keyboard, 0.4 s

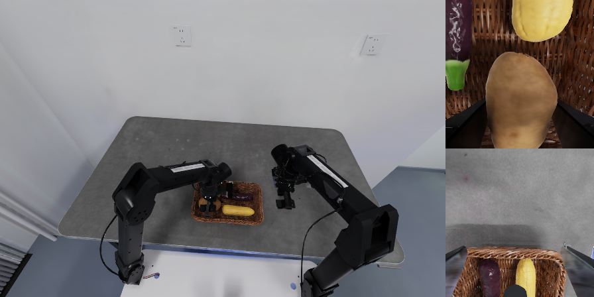R 232 654 367, 0 100 0, -6 0 -100, 87. L -33 754 379, -1 100 -1, -6 -1 -100, 56. Camera 799, 2 73 68, 100 -3 0

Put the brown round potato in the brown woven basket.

L> f2 s1 k1 z18
